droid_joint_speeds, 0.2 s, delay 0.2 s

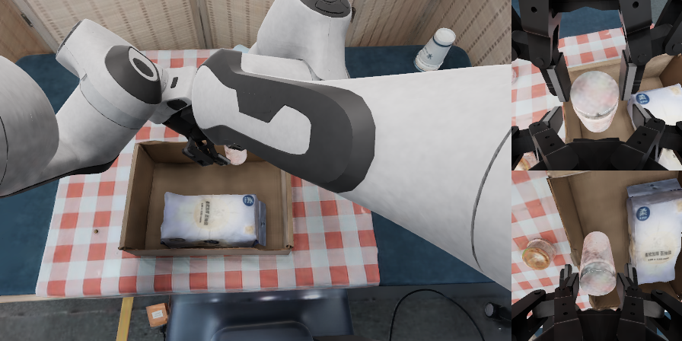R joints 12 -3 13 -135 27 142 63, 472 18 241, 7 33 -94, -98 21 1, 43. L joints -18 7 8 -132 -52 124 82, 475 36 192, -12 -62 -77, -98 20 -1, 80. Camera 144 -9 792, 40 -1 -92, -4 -100 -1

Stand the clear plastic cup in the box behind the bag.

[0.00, 0.00, 0.00, 0.00, 0.00, 0.00, 0.00, 0.50, -0.01, 0.04, -0.01, 0.02, -0.01, -0.01, 0.02, 0.48]
